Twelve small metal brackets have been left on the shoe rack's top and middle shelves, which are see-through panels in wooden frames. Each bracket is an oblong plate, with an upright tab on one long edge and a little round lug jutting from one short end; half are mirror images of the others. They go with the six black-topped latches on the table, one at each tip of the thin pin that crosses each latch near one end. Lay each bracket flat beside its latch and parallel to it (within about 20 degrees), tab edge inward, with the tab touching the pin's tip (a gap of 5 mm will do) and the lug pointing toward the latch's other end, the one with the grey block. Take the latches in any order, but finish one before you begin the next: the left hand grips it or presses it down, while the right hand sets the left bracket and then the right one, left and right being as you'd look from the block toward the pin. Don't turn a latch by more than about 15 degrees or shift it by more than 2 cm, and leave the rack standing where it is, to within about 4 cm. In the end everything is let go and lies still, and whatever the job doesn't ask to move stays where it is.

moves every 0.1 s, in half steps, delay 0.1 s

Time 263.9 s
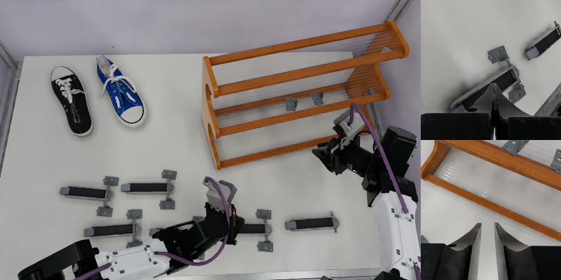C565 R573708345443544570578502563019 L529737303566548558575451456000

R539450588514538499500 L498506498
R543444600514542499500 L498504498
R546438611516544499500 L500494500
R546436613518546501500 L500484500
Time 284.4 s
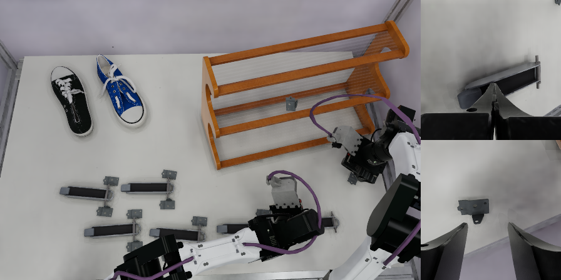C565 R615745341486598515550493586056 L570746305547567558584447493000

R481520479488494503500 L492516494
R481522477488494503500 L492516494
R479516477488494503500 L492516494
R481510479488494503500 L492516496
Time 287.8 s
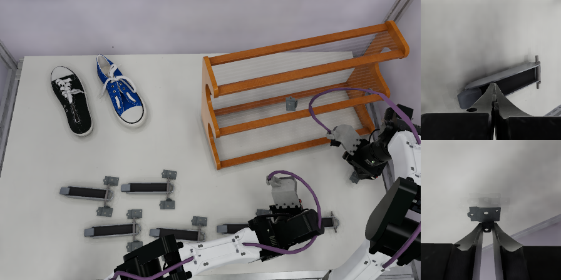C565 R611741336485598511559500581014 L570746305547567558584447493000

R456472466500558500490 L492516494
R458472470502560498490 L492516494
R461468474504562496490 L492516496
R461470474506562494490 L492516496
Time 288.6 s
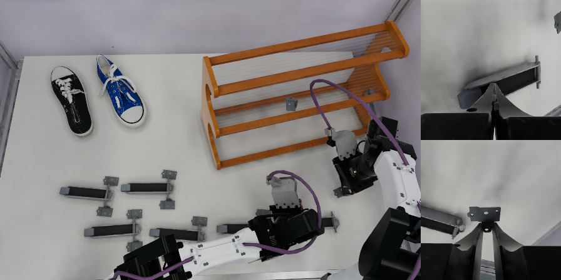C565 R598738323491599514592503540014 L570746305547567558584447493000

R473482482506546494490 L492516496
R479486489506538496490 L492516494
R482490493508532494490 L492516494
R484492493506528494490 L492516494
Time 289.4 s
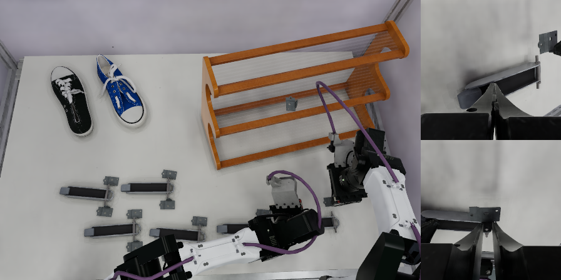C565 R591738316496599515599502510014 L570746305547567558584447493000

R500506508508506494490 L492516496
R501500512508504494490 L492516494
R503492516508504494490 L492516494
R503488518508502494490 L492516494
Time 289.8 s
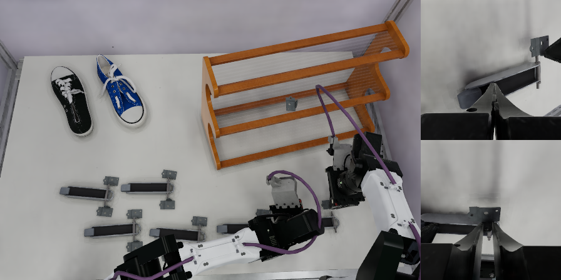C565 R590740315496599515600502508014 L570746305547567558584447493000

R503488516508502494490 L492516494
R503488514508500494490 L492516496
R503488514508500494490 L492516494
R501488512506500496490 L492516494
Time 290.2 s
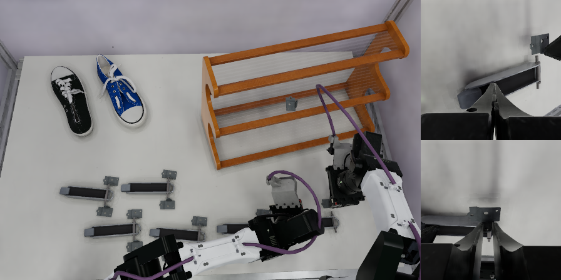C565 R590740316497599516600502507014 L570746305547567558584447493000

R502490508506500496490 L492516494
R502492506 L492516494
R502494506 L492516494
R502498504 L492516494
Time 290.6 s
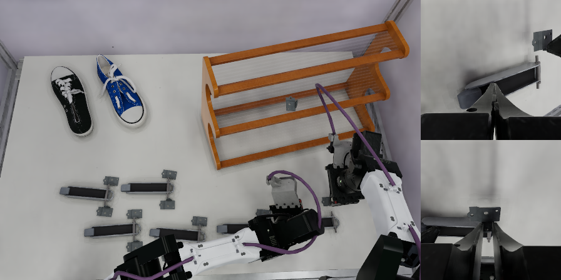C565 R590739317498598518600500507014 L570746305547567558584447493000

L492516496
L492516494
L492516496
R506516506502502500490 L492516494
R509532511 L492516496
R511542513504504498490 L492516494
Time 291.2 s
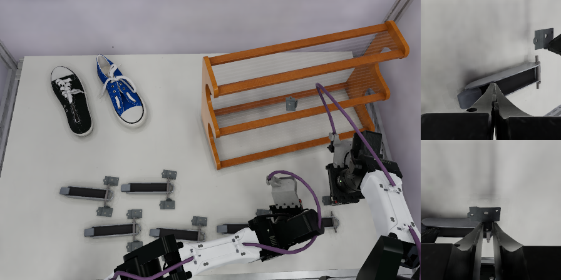C565 R590739318499598520600500507014 L570746305547567558584447493000

R508550498498504500490 L492516494
R505550486494504502490 L492516496
R505538486492502502490 L492516494
R505530486494502502490 L492516494
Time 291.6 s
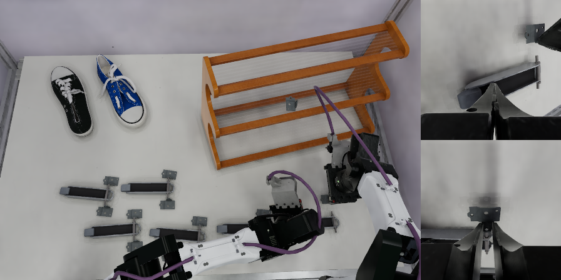C565 R591743319499598522600499507014 L570746305547567558584447493000

R503526486494502502490 L492516494
R503524482494502502490 L492516494
R503522478492502502490 L492516496
R503522474492502502490 L492516494
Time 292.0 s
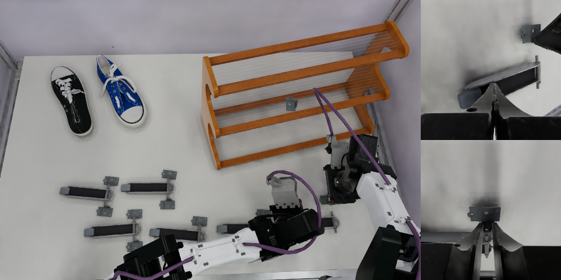C565 R591745319499598522600499507014 L570746305547567558584447493000

R504520472492502502490 L492516496
R504518470494502500490 L492516494
R506514470 L492516496
R505510474 L492516496
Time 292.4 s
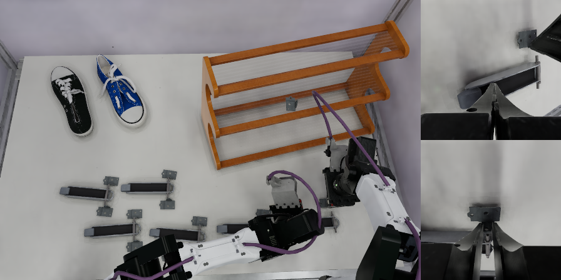C565 R590747317499598520600500507014 L570746305547567558584447493000

R507506482 L492516494
R507506486 L492516494
R507508488 L492516494
R505508486 L492516496
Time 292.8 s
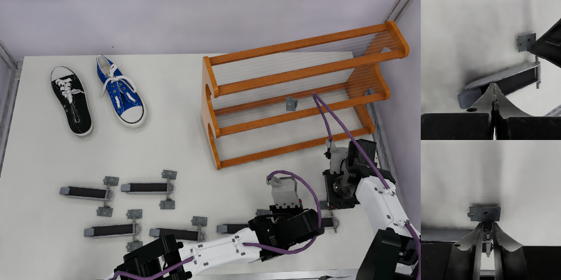C565 R590747316499598520600499507014 L570746305547567558584447493000

R505508486 L492516496
R505506486 L492516494
R502504492 L492516494
L492516494
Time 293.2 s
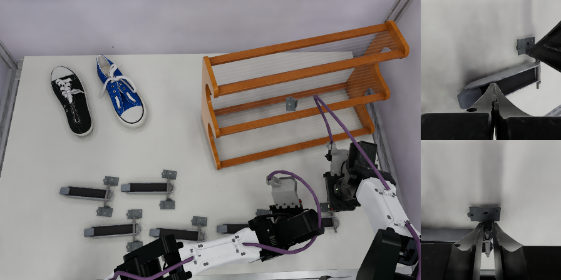C565 R591748315499598519600500505014 L570746305547567558584447493000

L492516496
L492516496
L492516494
L492516494
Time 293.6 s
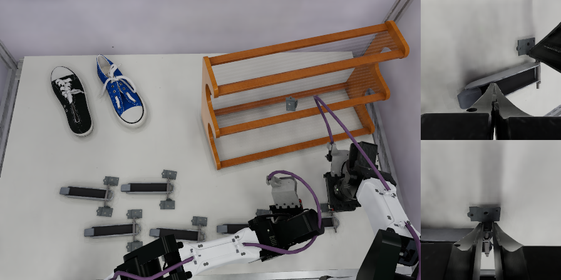C565 R591748314500598519600499506014 L570746305547567558584447493000

R500500500498500502518 L492516496
R500500500498500502518 L492516494
R500500500498500502516 L492516494
L492516496
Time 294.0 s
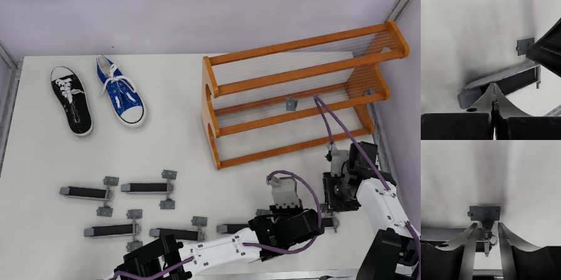C565 R591748314500598519600499506030 L570746305547567558584447493000

L492516494
L492516494
L492516494
R500488502 L492516494
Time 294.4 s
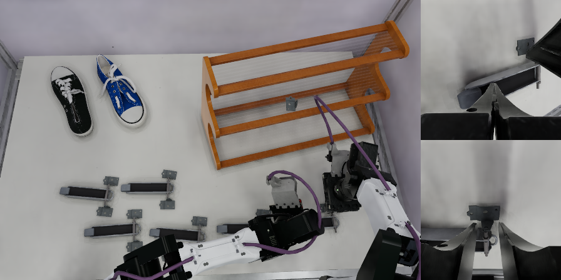C565 R591748314500598519600499506031 L570746305547567558584447493000

R500476502 L492516494
R498462506 L492516496
R496452504 L492516496
R491440520510500499487 L492516494
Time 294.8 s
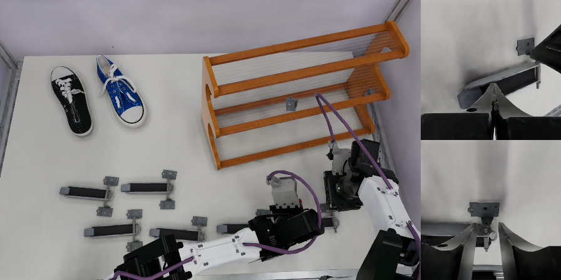C565 R591745315499598517600500506031 L570746305547567558584447493000

R488428531518504499487 L492516494
R481424555532506500491 L492516496
R472422575540508500500 L492516496
R463420588548508503500 L492516494
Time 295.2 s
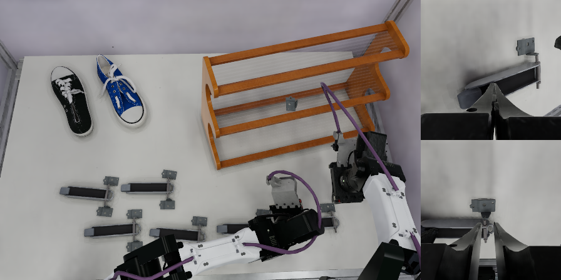C565 R591736319501597525600498505019 L570746305547567558584447493000

R460416602556510503500 L492516494
R460408610562510503500 L492516494
R458402616566512502500 L492516494
R456396618568512502500 L492516496
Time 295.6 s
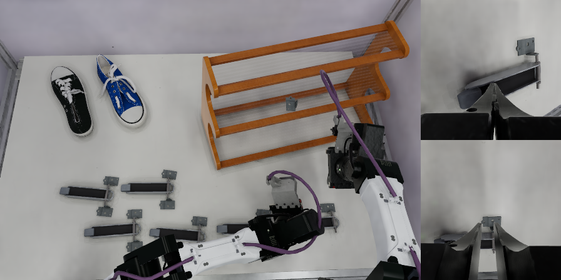C565 R586727330501590544600497503019 L570746305547567558584447493000

R454394618570512502500 L492516496
R454390616572512502500 L492516494
R452384616574512502500 L492516494
R446378615574512504500 L492516494
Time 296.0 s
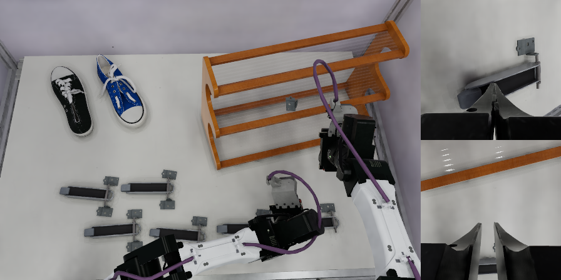C565 R579717343503576565600496500019 L570746305547567558584447493000

R442378615576512504500 L492516496
R440384607572510506500 L492516496
R445392597566508508500 L492516494
R456412580554508507500 L492516494
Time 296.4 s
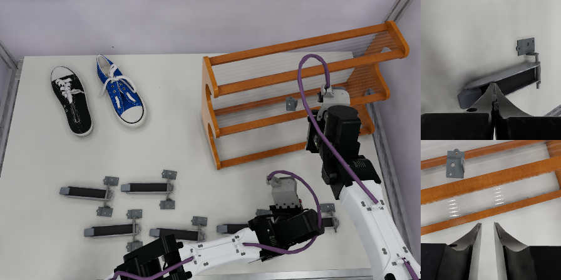C565 R570705356504556583600496498019 L570746305547567558584447493000

R466434572544508506500 L492516494
R472446567536506506500 L492516496
R475452563532504508500 L492516494
R477452555528504508500 L492516494
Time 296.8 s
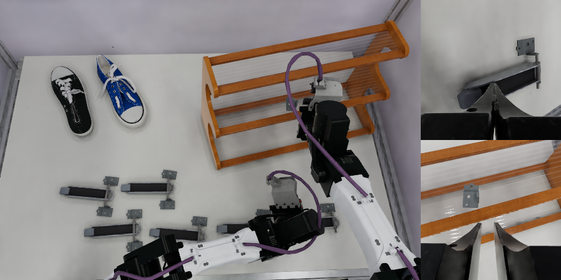C565 R566702364505545589600496496019 L570746305547567558584447493000

R478452545528502508500 L492516494
R482454539524502507500 L492516494
R486460537522502507500 L492516494
R488466537520502507500 L492516496
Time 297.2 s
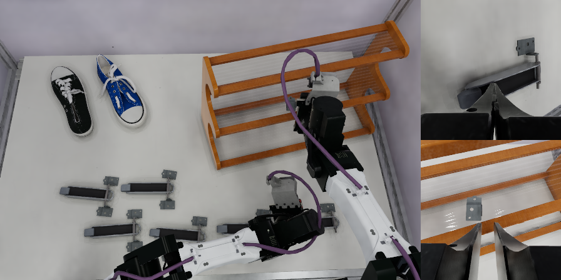C565 R565701368506541591600497495019 L570746305547567558584447493000

R490468538518502507500 L492516494
R492468534518502507500 L492516496
R492464530518502507500 L492516496
R493462524518502507500 L492516496
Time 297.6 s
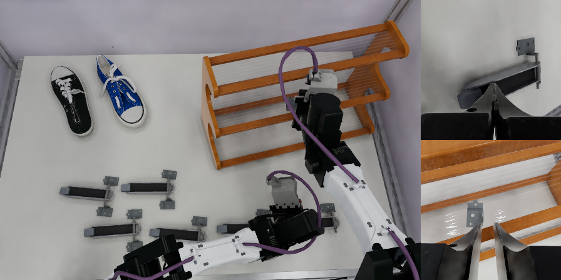C565 R565702370506540591600497495019 L570746305547567558584447493000

R493462522518502507500 L492516494
R493462522518502507500 L492516494
R493462520516502507500 L492516494
R495466518516502507500 L492516496
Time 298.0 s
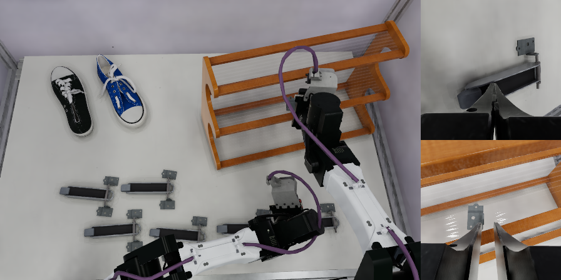C565 R565701371506539592600497495019 L570746305547567558584447493000

R495474514512502505500 L492516496
R498488508506502502500 L492516494
R498496502 L492516494
L492516494
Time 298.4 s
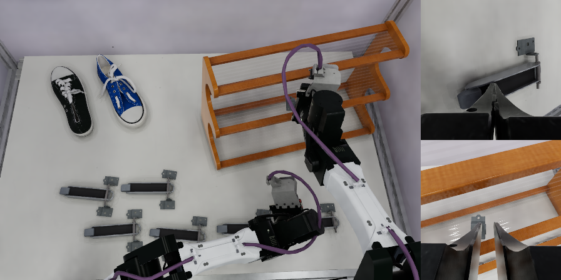C565 R564697374506533594600500494019 L570746305547567558584447493000

R496504498 L492516496
R496504498 L492516494
R496504498 L492516494
R496504498 L492516494
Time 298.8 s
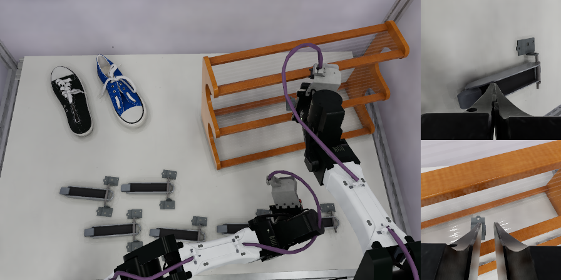C565 R564697374506533594600500493019 L570746305547567558584447493000

R498504498 L492516496
R500506498 L492516494
R500506498 L492516494
R500506496 L492516496
R496512504500496500500 L492516494
R493518510504494500500 L492516494
R493524514504496500500 L492516496
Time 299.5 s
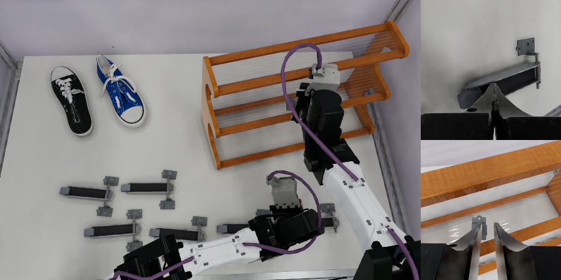C565 R564697374506533594600500494019 L570746305547567558584447493000

R495526516504496500500 L492516494
R498532508 L492516494
R498536502 L492516494
R500536496 L492516494
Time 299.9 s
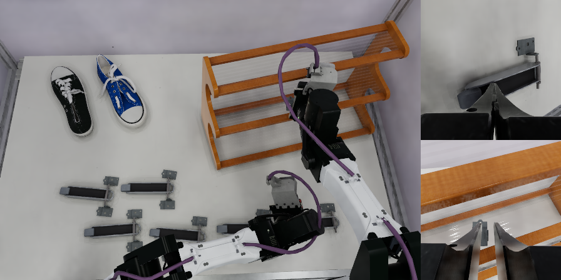C565 R563699376506532595600501494019 L570746305547567558584447493000

R500528496 L492516494
R500526496500496500500 L492516496
R500526498 L492516496
R500526496 L492516494
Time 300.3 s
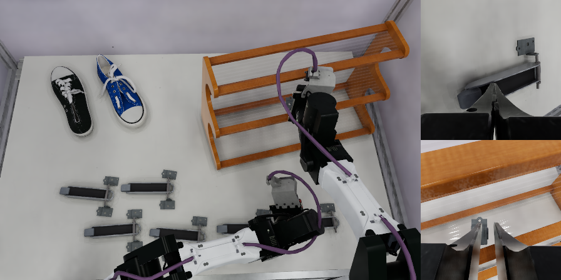C565 R563702376506532595600501494019 L570746305547567558584447493000

R500528496496496500500 L492516494
R500528494 L492516496
R500522494 L492516496
R500520494 L492516496
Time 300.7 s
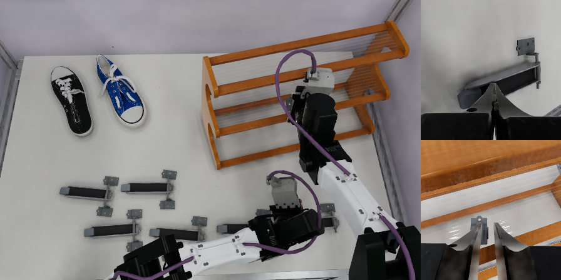C565 R563703376506533594600500494019 L570746305547567558584447493000

R500520494 L492516494
R500518494 L492516494
R500518494 L492516494
R500516496 L492516496
R502508498 L492516496
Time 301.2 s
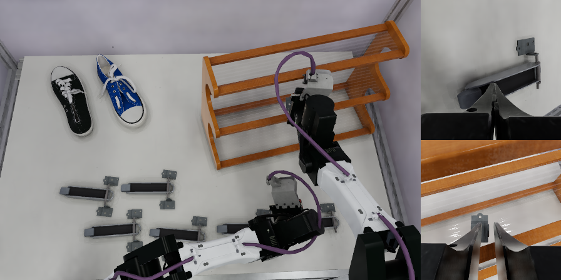C565 R563705375505534594600501495019 L570746305547567558584447493000

L492516494
L492516494
L492516496
L492516496
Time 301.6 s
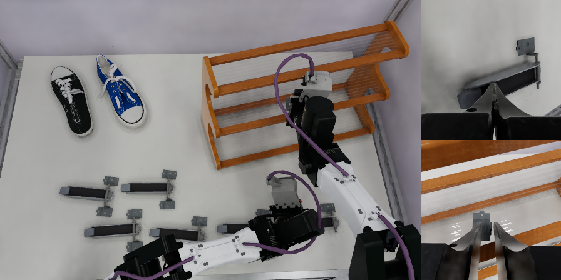C565 R562706375503534594600501496019 L570746305547567558584447493000

L492516494
L492516494
R502500500500502498481 L492516494
R502500500500502498481 L492516496
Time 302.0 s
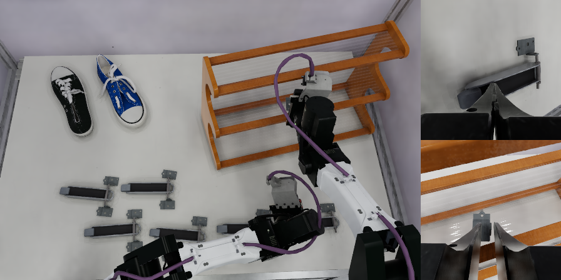C565 R562706375503533594600501496015 L570746305547567558584447493000

R502500500500502500489 L492516496
L492516494
L492516494
L492516496
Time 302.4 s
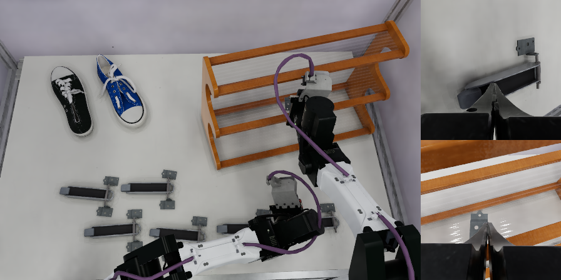C565 R562706375503533594600500496003 L570746305547567558584447493000

R500492500 L492516496
R500482498 L492516494
R500466498 L492516494
R500450498 L492516494
R498432496 L492516494
R496414494 L492516496
R499412490 L492516496
R501418488 L492516494
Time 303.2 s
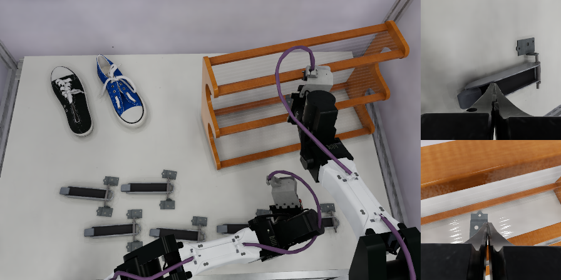C565 R562702376503536593600500496003 L570746305547567558584447493000

R501436488 L492516494
R501454490 L492516496
R500462492 L492516494
R500462494 L492516496
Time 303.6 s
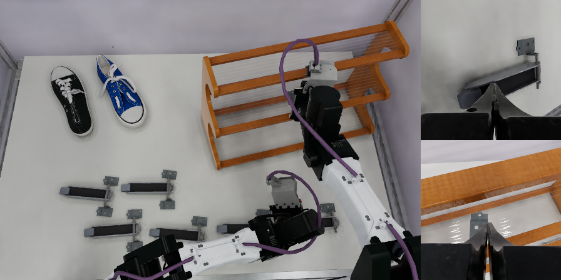C565 R563698375503536593600500496003 L570746305547567558584447493000

R500458496506500500498 L492516496
R500456496508500500498 L492516494
R498458496508500502498 L492516494
R498466498506500500498 L492516496
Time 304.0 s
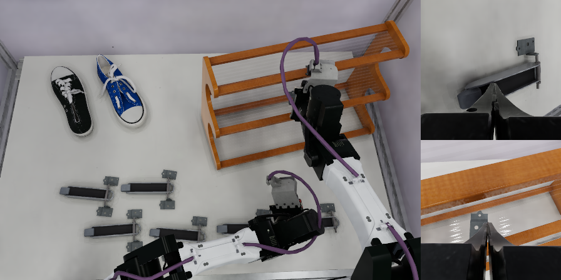C565 R563696374503536593600500496003 L570746305547567558584447493000

R498484500 L492516496
L492516496
R498514500 L492516496
R498514500 L492516494
